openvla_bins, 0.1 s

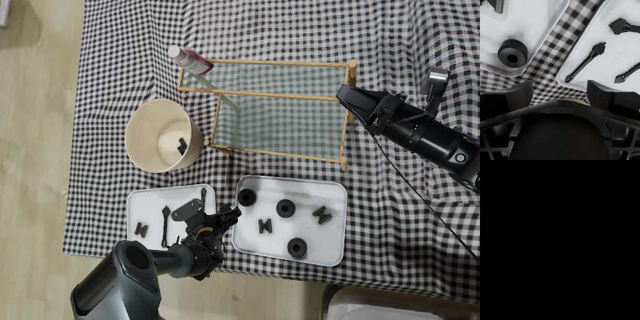R 171 -113 559, -78 -54 32, -31 -13 -94, 9. L -70 148 871, 0 -22 98, -85 52 12, 74. Camera 931, -30 -13 -95

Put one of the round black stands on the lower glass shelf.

128 128 128 128 128 128 0 131 126 129 130 127 130 224
